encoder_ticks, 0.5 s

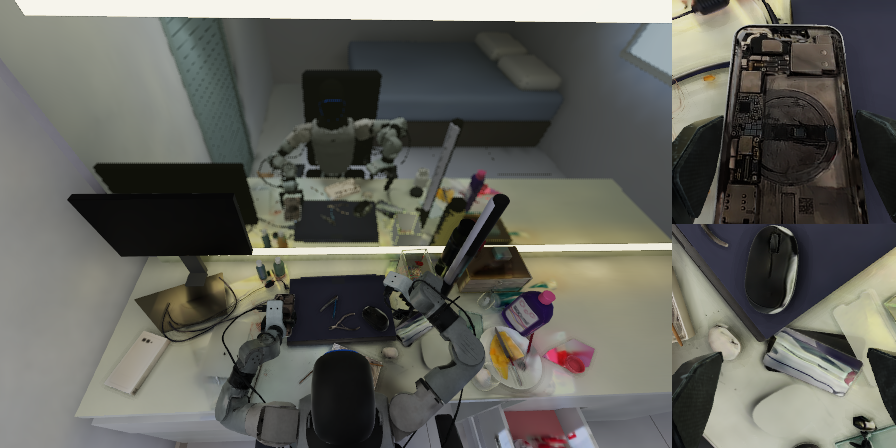R joints -111 -77 82 0 44 71 72, 295 -189 168, 14 21 -97, 82 -57 0, 82. L joints -20 51 3 -30 -93 60 51, 326 183 54, 80 -7 -59, -4 -100 6, 71. Camera -88 33 995, 65 -3 -76, -3 -100 2
783,1177,2982,2046,2548,2854,2870,82,1822,2626,2088,1710,990,2728,2628,71

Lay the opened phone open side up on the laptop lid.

783,1177,2982,2046,2548,2854,2870,82,1677,2623,1879,1718,980,2708,2644,30
